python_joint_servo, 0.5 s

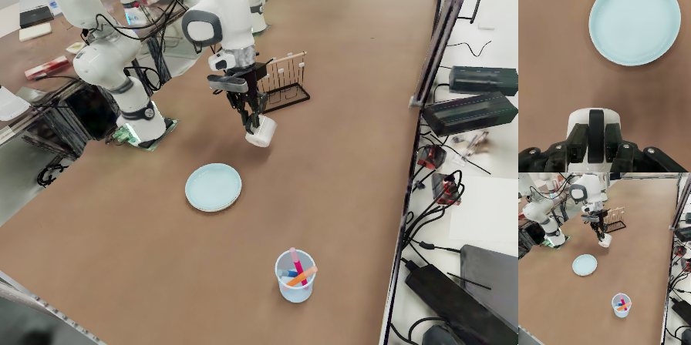R joints 5 -3 1 -139 -12 138 109, 495 25 169, 7 -13 -99, -100 4 -8, 18. Camera 889 -582 738, -36 56 -75, 89 43 -11
arm.servo_j([0.089, -0.057, 0.011, -2.428, -0.216, 2.412, 1.900])
arm.gripper.move(0.018)

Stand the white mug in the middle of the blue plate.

arm.servo_j([0.049, -0.194, -0.447, -2.613, 0.589, 2.419, 1.033])
arm.gripper.move(0.000)
